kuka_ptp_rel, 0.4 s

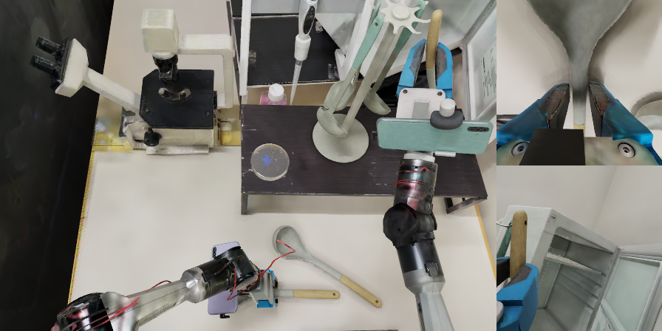R joints 2 67 -61 33 -26 80, 464 -347 519, 91 -24 33, -35 -88 33, 17. L joints -61 101 -68 -5 51 -11, 135 -96 18, -2 -24 -97, 100 -5 -1, 24. Camera -2 3 1046, 43 -5 -90, -4 -100 3

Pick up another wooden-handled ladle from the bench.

R: PTP_REL {A1 -0.32, A2 0.00, A3 0.25, A4 -1.05, A5 -0.14, A6 1.16}
R: GRIP(0.0)
L: PTP_REL {A1 0.15, A2 0.00, A3 0.05, A4 -0.13, A5 -0.01, A6 0.24}
L: GRIP(0.0)
